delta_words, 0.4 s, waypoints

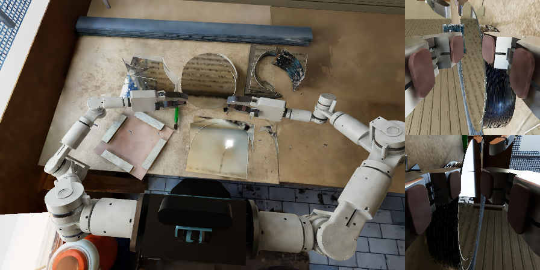R 147 1000 509, -94 20 29, -18 -98 9, 36. L -82 1001 525, 96 23 17, -23 97 -1, 36. Camera 1088, 1 95 31, 100 -1 0

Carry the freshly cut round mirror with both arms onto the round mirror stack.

R right 2 away 24 tipaway 0 close 1 L right 2 up 1 away 25 tipaway 0 close 1
